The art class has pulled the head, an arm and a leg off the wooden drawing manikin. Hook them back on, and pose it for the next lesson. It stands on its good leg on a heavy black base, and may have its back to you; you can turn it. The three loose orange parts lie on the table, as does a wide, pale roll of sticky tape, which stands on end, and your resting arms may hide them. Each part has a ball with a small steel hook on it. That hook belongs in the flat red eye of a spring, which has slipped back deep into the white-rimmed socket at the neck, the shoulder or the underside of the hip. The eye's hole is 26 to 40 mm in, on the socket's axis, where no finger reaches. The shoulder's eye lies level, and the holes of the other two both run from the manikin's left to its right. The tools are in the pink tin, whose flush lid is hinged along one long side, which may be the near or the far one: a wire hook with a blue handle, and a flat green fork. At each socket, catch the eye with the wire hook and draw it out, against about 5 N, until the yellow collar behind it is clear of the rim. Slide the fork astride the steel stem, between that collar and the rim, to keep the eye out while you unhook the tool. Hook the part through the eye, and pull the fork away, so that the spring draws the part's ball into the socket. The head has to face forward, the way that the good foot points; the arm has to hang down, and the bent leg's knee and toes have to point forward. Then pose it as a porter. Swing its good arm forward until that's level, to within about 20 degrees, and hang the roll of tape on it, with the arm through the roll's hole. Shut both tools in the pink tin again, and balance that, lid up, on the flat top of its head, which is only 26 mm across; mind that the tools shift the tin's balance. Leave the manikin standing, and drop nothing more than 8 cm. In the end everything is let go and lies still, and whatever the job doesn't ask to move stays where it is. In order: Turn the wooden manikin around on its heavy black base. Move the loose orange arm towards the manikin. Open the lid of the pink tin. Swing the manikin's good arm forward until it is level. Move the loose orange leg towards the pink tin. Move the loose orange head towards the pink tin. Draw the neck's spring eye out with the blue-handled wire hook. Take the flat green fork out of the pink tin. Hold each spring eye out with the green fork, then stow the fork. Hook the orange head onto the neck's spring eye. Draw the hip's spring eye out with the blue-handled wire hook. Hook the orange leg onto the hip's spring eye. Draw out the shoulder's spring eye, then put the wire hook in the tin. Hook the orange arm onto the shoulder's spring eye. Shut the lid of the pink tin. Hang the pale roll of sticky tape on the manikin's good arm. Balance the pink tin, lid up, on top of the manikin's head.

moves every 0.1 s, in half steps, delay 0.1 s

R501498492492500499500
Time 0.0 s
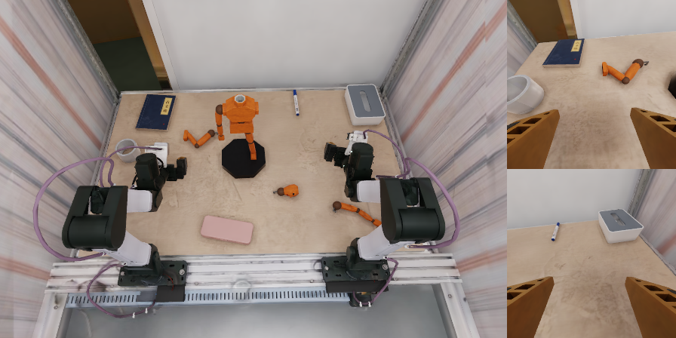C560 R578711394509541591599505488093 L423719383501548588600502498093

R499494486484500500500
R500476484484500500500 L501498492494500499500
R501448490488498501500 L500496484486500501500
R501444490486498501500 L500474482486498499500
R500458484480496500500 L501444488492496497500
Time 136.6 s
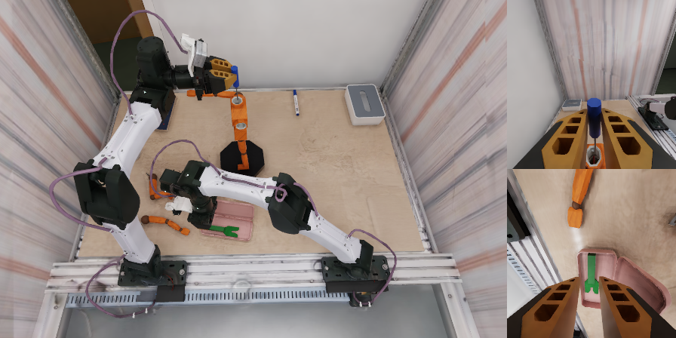C560 R460725325499599488516512598024 L487628387600497505506503400015

R475526506505500513500
R473518505505500515500
R480516504505500511500
R480510504503500510500
R475504506505500513500
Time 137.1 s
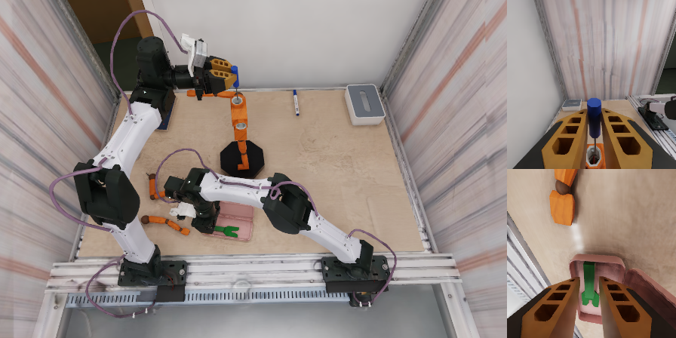C560 R461733325500599487516512598024 L487628387600497505506503400015

R480508504503500510500
R486510503503500508500
R486508503503500508500
R486508503503500506500
R483502504503500506500
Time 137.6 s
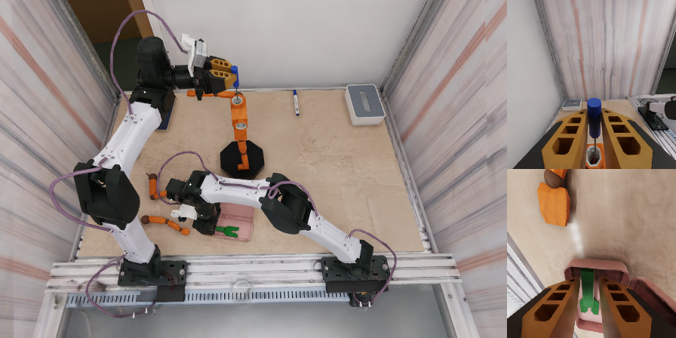C560 R462736325501599487516512598024 L487628387600497505506503400015

R481498504503500508500
R481498504503500508500
R481498504503500508500
R481498504503500508500
R481498504503500508500
R484498502503500506500
R486498503501500506500
R486498503501500506500
R488498503
R490498503
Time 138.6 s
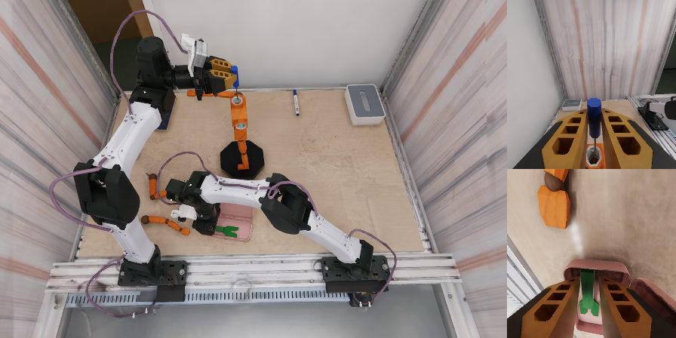C560 R461736325499599488516512598024 L487628387600497506506503400015

R496498502
R504498498
R504498498
R504498498
R504498498
R504498498
hold
R502498500500500500477
R502498500500500500477
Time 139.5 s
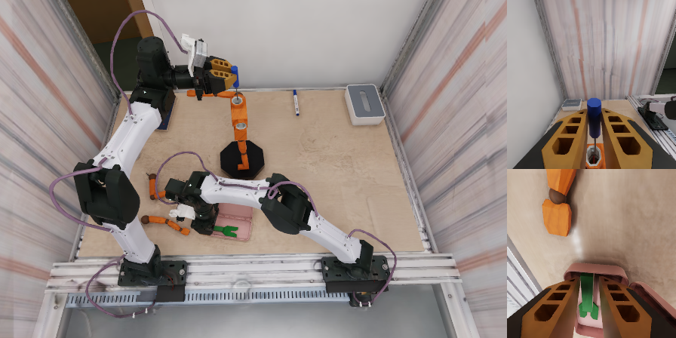C560 R459736325497599489515512598019 L487628387600497506506503400015

R502498500500500500488
R502500500500500498488
R502500500500500498488
R512474499499500494490
R524448500497500490490
R524424500497494492490
R522412498497488494490
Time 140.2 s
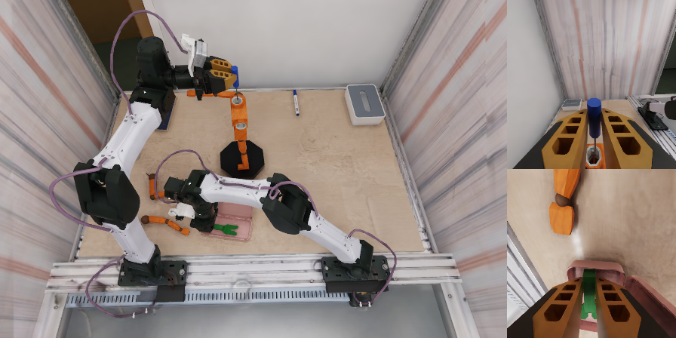C560 R459733325497599489515512598013 L487628387600497506506503400015

R531404489498474500490
R540396478498460504490
R558396478498450504490
R566396478499444506490
R576412483500442504490
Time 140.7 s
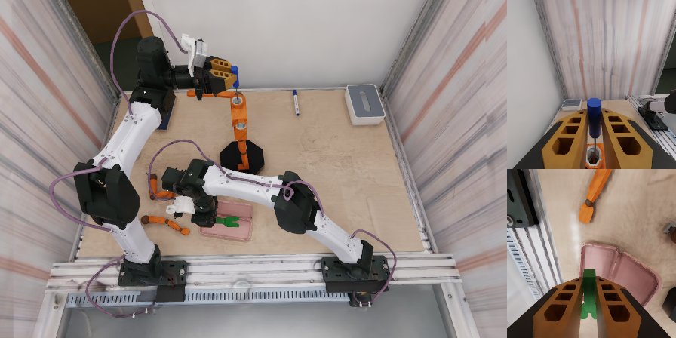C560 R462718324495599489499511599013 L487628387600497506506503400015

R580428488500440500490
R583446496500442498490
R582454500500440498490
R588462509502442498490
R585462518504442498490
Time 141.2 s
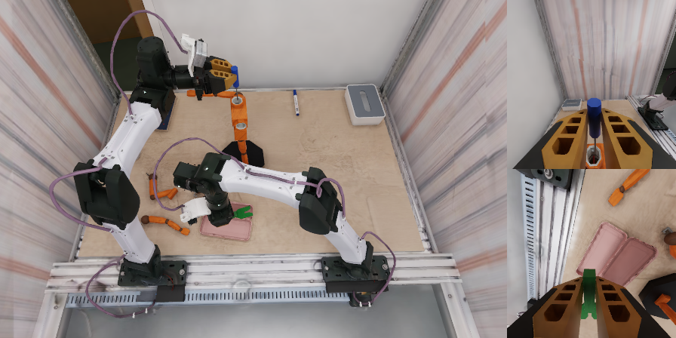C560 R475707321497599488462510592013 L487628387600497506506503400015

R584470522506442501490
R582478524508442501490
R582492528510442499490
R573498533514442503490
R565508537516442506490
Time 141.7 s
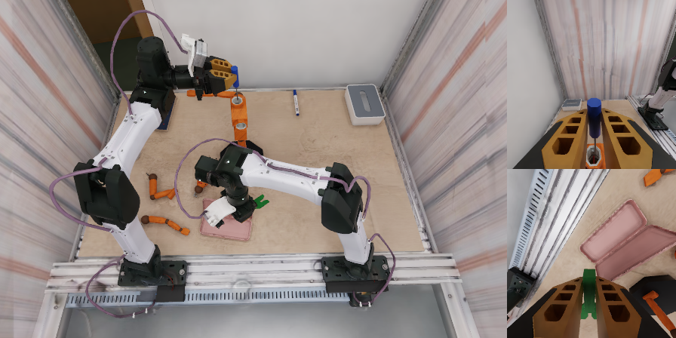C560 R489705323501599488437510577013 L487628387600497506506503400015

R561514538515442508490
R554522540517442510490
R550530541517442510490
R546542539519444510490
R543550536519444512490
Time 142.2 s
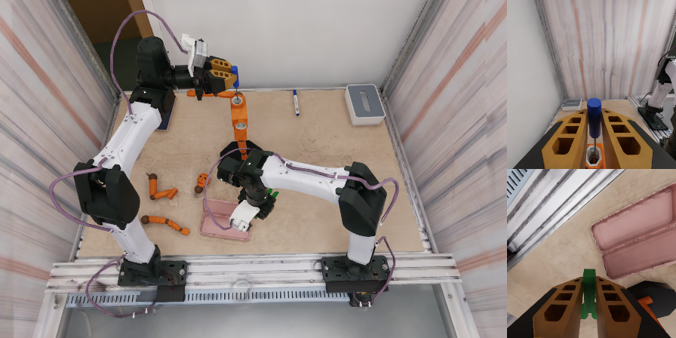C560 R502712327502600493416505554013 L487628387600497506506503400015

R539558530517450512490
R534562525517454512490
R516538524515466512490
R510534517513474509490
R509528515511480509490
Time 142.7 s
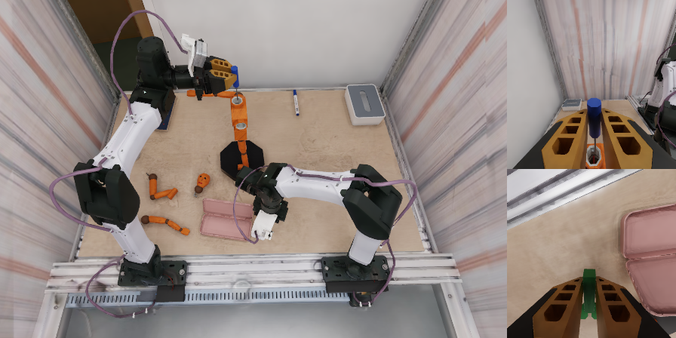C560 R511725328500600497405501530013 L487628387600497506506503400015

R513524511508486505490
R515522512506492501490
R511518513506496503490
R513516509
R515520508
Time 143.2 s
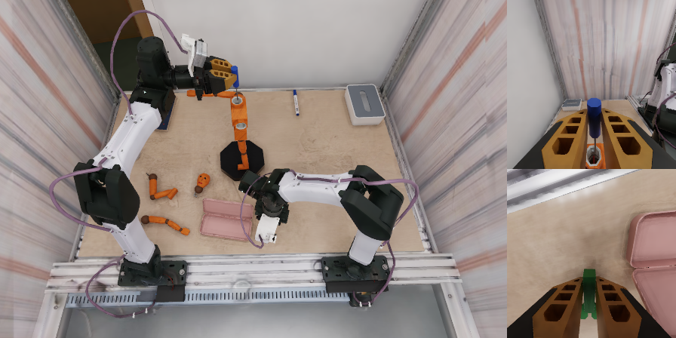C560 R512730328497600499403498524013 L487628387600497506506503400015

R511518509
R511520509
R513520507503498494490
R516520506501498494490
R520524504499500492490
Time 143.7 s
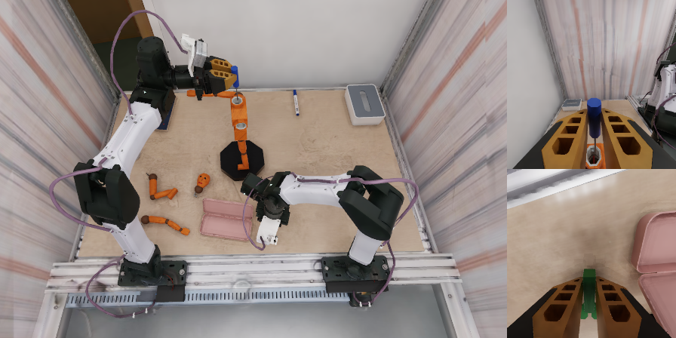C560 R512733328496600500403496524013 L487628387600497506506503400015

R522526502499500490490
R522524502499500490490
R520518504499500492490
R518514506501500492490
R518514504501500492490
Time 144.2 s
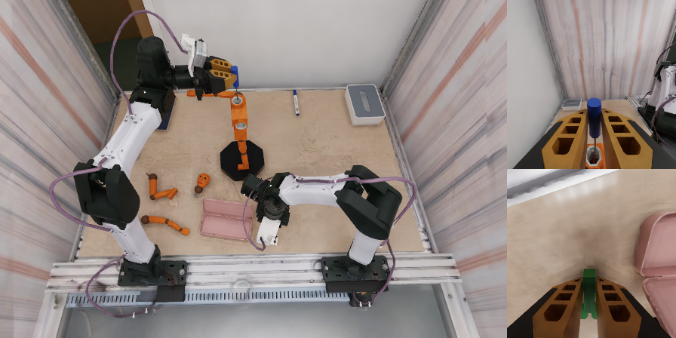C560 R512734328496600499403496524013 L487628387600497506506503400015

R520514504501500492490
R518512504499500492490
R512508505
R506504503
hold
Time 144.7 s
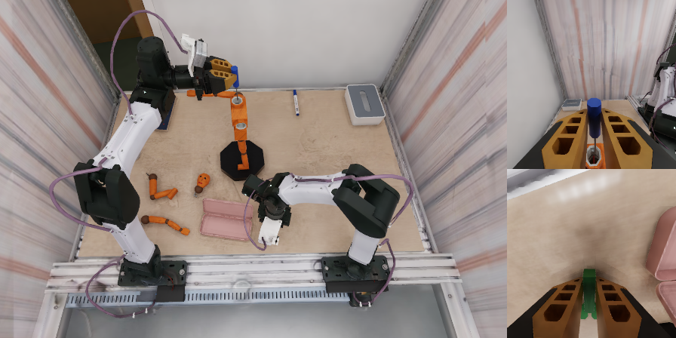C560 R514736328500600499403500524013 L487628387600497506506503400015

hold
hold
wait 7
R500498498500500500514
R500498500500500500511
R500496500500500500509
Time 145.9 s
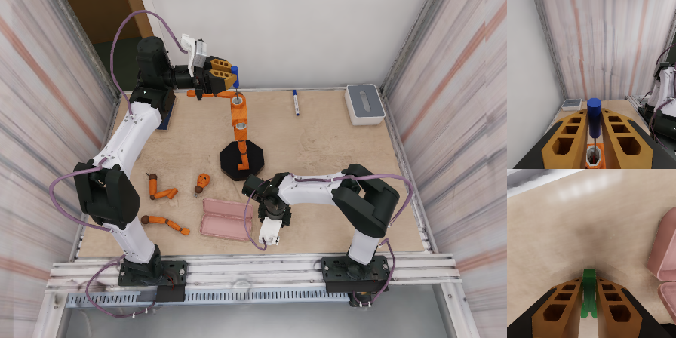C560 R514736329500600499403500524019 L487628387600497506506503400015

R500498498
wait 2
R511474493498500496500
R519450488495502491500
R515430491501510494500
R504416498508518499500
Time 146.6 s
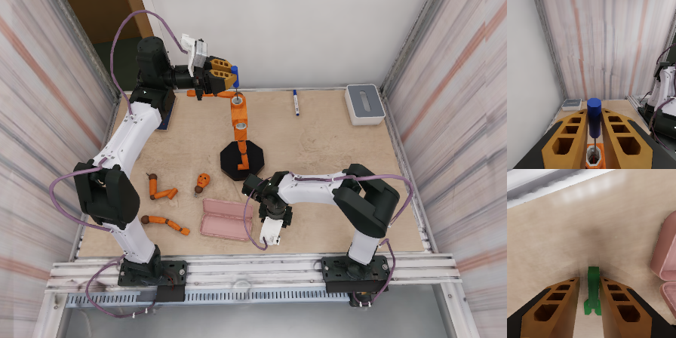C560 R516734328503600497403504524024 L487628387600497506506503400015

R502430498514532501500
R504452498516544504500
R509470493516548502500
R511478493516550502500
R513482491516550502500
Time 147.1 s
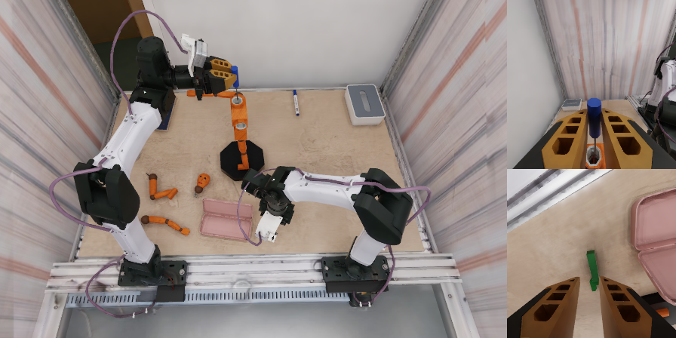C560 R515723328502600505410500544024 L487628387600497506506503400015

R515484489516552504500
R519488488516552504500
R519490488516552504500
R517492490516550506500
R517492492518550506500
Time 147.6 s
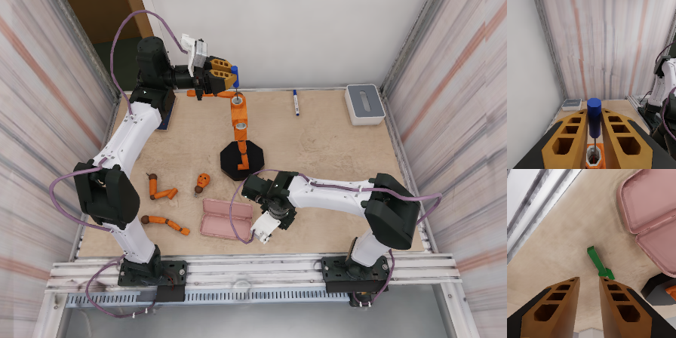C560 R516721327503599512424495565024 L487628387600497506506503400015

R517492494517550508500
R515492493517552510500
R513494495517552510500
R513494495517552512500
R513494495519550512508
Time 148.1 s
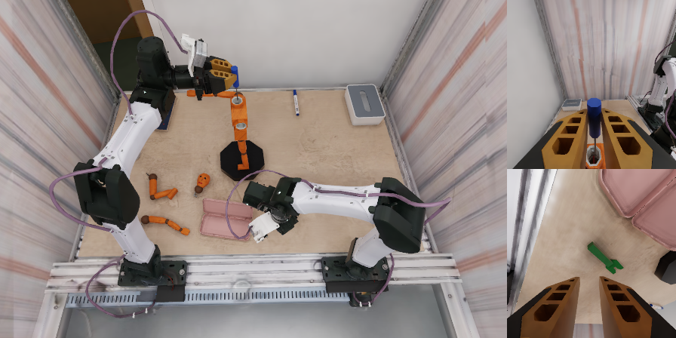C560 R518720326504598519448486584024 L487628387600497506506503400015

R512494497519550514508
R510494497519550514505
R510494499519550516500
R506496501515538512500
R506496503511526509500
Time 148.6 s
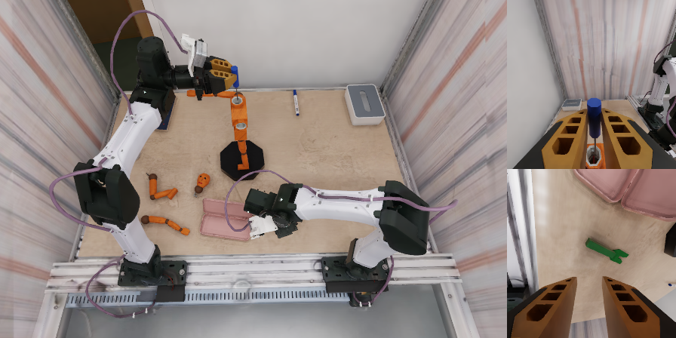C560 R519720325506597525470478593032 L487628387600497506506503400015

R504498504509514507500
R502498502507508507500
R502498500508506505500
R502498500506504505500
R500496500509516509500
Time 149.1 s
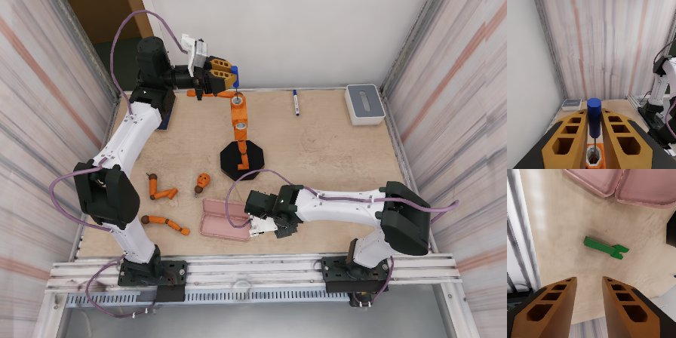C560 R520720325506596527477475594032 L487628387600497506506503400015

R500496502513526513500
R498498502515536516500
R496498504514540517500
R493498505516544520500
R493498505516544520500
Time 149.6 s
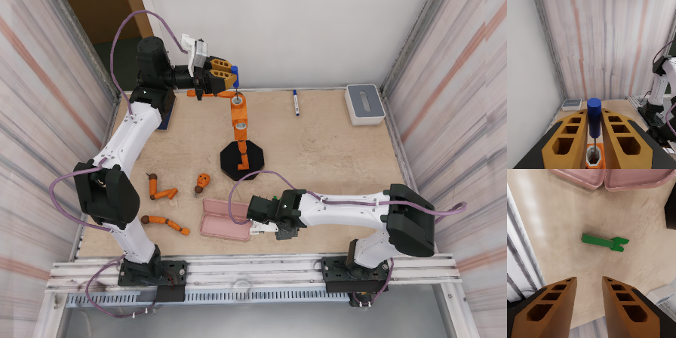C560 R522719325507594532494468595032 L487628387600497506506503400015

R491498507518544522500
R491498509518544522500
R491498509518544524500
R489496509518544524500
R487496509520544526500
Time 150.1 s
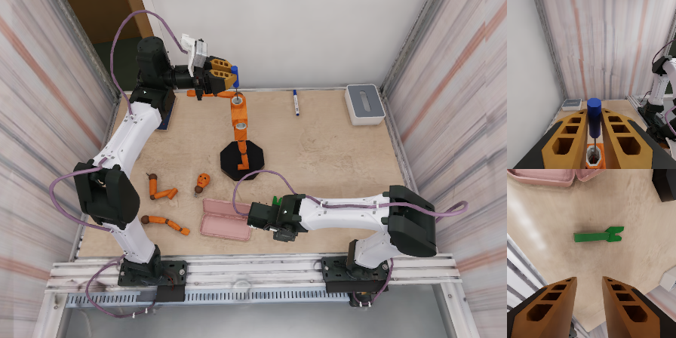C560 R523719325509592538521461590032 L487628387600497506506503400015

R487496509520544526500
R487498509520544526500
R487498511519544528500
R487498513519544528500
R489498513520542526500
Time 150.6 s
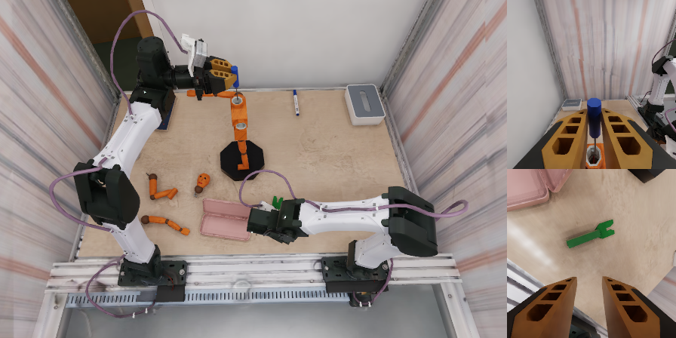C560 R523719326509589545550457575032 L487628387600497506506503400015

R487498513522542526500
R487500511522542526500
R487502511522542526500
R489504513520542526500
R488506515520542526500
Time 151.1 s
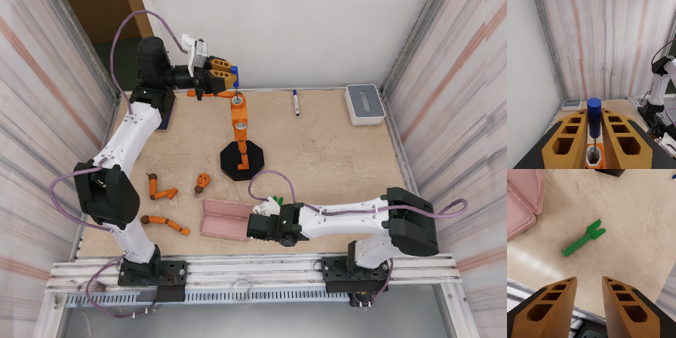C560 R522717327508586551570459558032 L487628387600497506506503400015

R488510515520540524500
R487510513522540524500
R487512513522540524500
R486510515522540524500
R486510515522540524500
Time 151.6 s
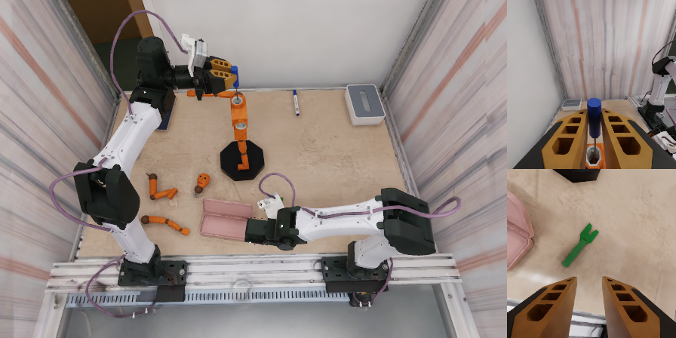C560 R521717328509582557587466535032 L487628387600497506506503400015

R484508517524538524500
R480506516524538526500
R478506518525536529500
R476504518525536529500
R472504517527536529500
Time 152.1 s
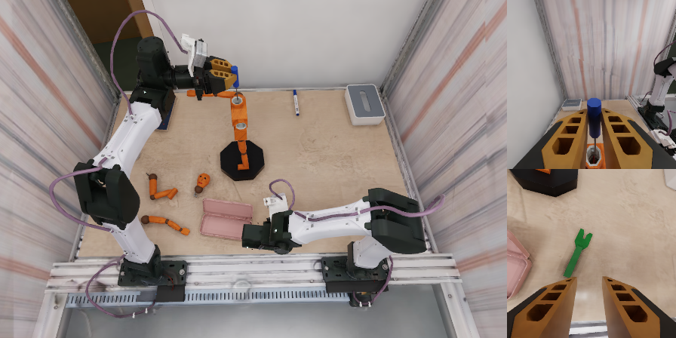C560 R521719329513577563596475510032 L487628387600497506506503400015

R472504519527536529500
R466502521527534529500
R466500521527530529500
R468500517522520520500
R472502515518518518500
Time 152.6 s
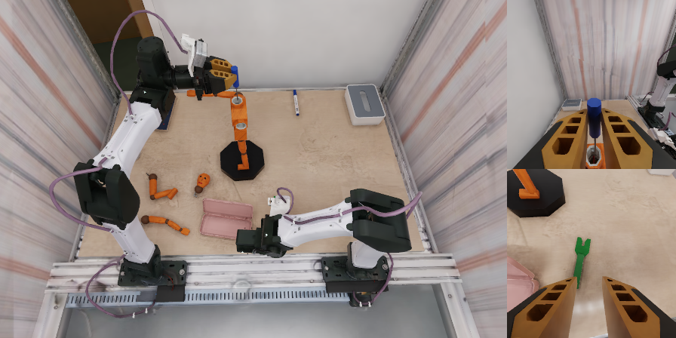C560 R519720331517570569599489488032 L487628387600497506506503400015

R470502515519516516500
R470504515517514514500
R473506513517512510500
R475506512514508505500
R477504510512504503500
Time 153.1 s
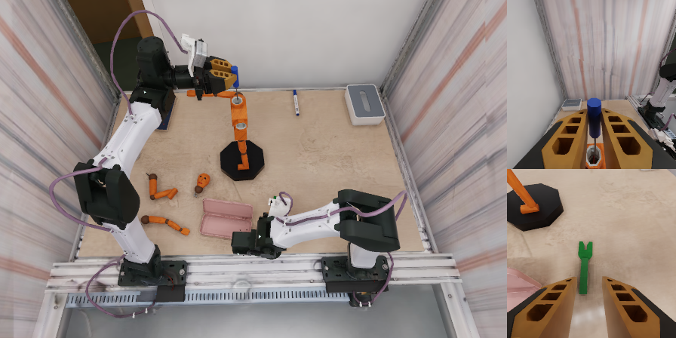C560 R517721333519567572597497477032 L487628387600497506506503400015

R481502508508500501500
R485500509508500501500
R485500509506498499500
R485500507506498499500
R485502507506498499500
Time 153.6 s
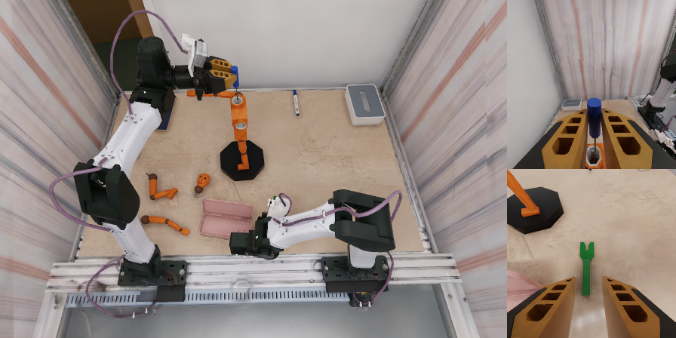C560 R516721333519566573597499475032 L487628387600497506506503400015

R487502507
R492500503
R494498501
R496498502
hold
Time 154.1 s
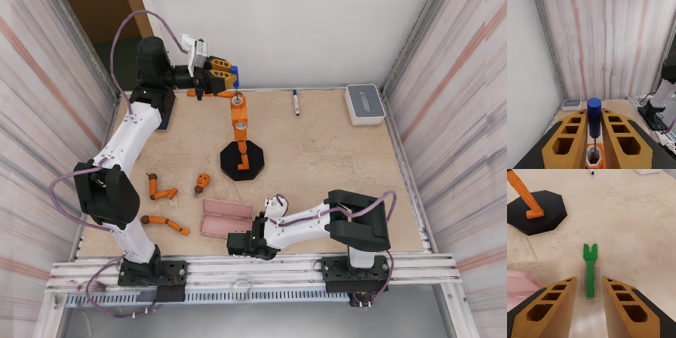C560 R515721334519564575597499476032 L487628387600497506506503400015

hold
hold
R494522499500498504500
R490538501499498506500
R492540499499498506500
R504542498
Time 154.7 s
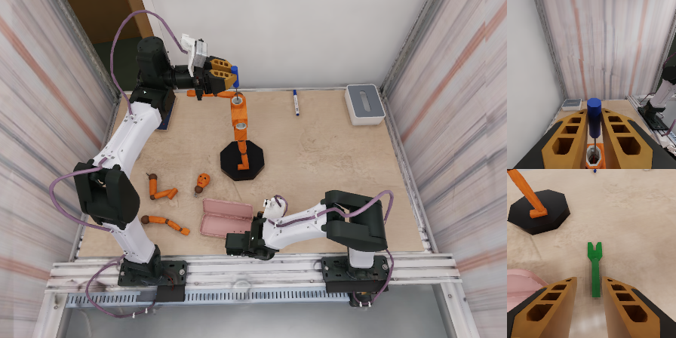C560 R512723334517564575597503476032 L487628387600497506506503400015

R512538499500496498500
R514532497
R516530498499498494500
R512526497499498494500
R514526497499498494500
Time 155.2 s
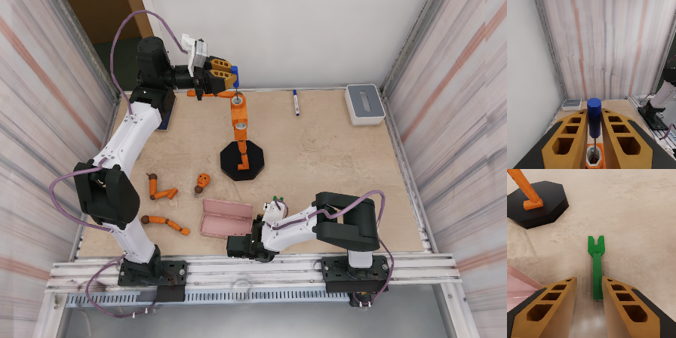C560 R512729334515564575597504477032 L487628387600497506506503400015

R518526498499498492500
R522526498499498492500
R522526498499498490500
R522524496497498490500
R521524494495498491500
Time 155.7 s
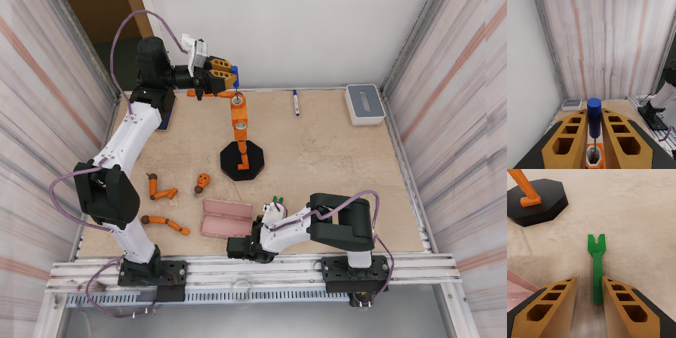C560 R512731335516562576597504477032 L487628387600497506506503400015

R521524492493500493500
R521522492493500493500
R521522492493500493500
R521524492493500493500
R521522492493500493500
